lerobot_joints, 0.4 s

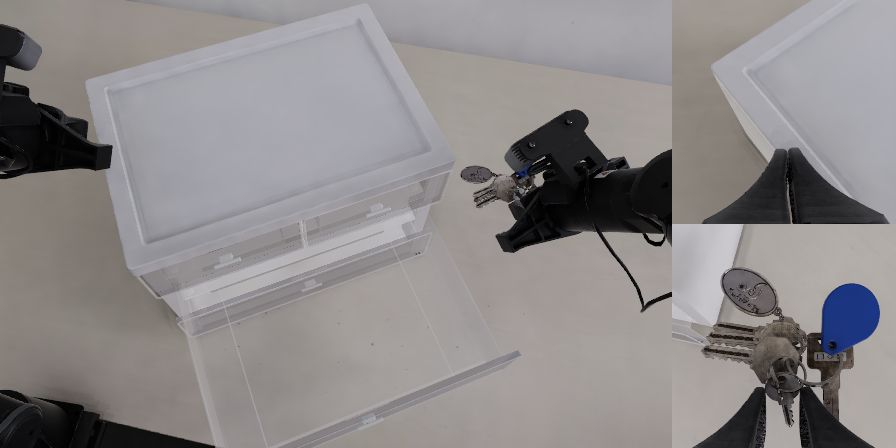R joints 12 90 -57 28 40 -60, 354 -204 151, 38 32 -87, 71 -70 5, 17. L joints -10 56 -54 0 52 -1, 266 263 282, 64 -7 -77, -10 -99 1, 0. Camera 12 -49 708, 44 9 -89, 21 -98 0
{"right_j1.pos": 12.4, "right_j2.pos": 89.7, "right_j3.pos": -56.6, "right_j4.pos": 28.4, "right_j5.pos": 39.5, "right_j6.pos": -60.0, "right_grip.pos": 17, "left_j1.pos": -10.0, "left_j2.pos": 56.0, "left_j3.pos": -53.7, "left_j4.pos": -0.5, "left_j5.pos": 52.2, "left_j6.pos": -1.3, "left_grip.pos": 0}

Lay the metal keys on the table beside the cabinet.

{"right_j1.pos": 15.0, "right_j2.pos": 104.5, "right_j3.pos": -63.6, "right_j4.pos": 26.9, "right_j5.pos": 30.5, "right_j6.pos": -50.1, "right_grip.pos": 0, "left_j1.pos": -10.0, "left_j2.pos": 56.0, "left_j3.pos": -53.7, "left_j4.pos": -0.5, "left_j5.pos": 52.2, "left_j6.pos": -1.3, "left_grip.pos": 0}
